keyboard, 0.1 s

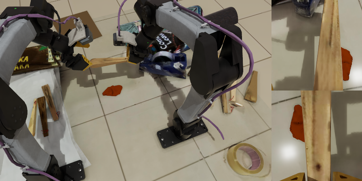R -29 525 452, -53 85 -7, -12 1 99, 19. L -180 486 438, 66 73 19, 22 6 -97, 81. Camera 697, -1 86 50, 100 1 0

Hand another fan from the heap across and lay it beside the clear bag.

R> a2 w1 x19 L> d1 f1
